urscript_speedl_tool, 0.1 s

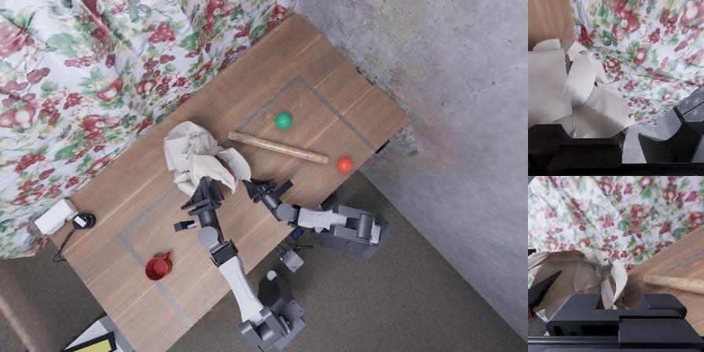R -66 1097 178, -63 -8 77, 61 56 56, 14. L -176 939 154, -33 0 94, -25 -96 -9, 73. Camera 1230, 0 98 18, 100 0 0

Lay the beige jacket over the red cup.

speedl(in_tool([-0.004, -0.005, -0.003, 0.00, 0.00, 0.00]), a=5) # right
rq_move(124) # right
speedl(in_tool([0.000, 0.000, 0.000, 0.00, 0.00, 0.00]), a=5) # left
rq_move(0) # left
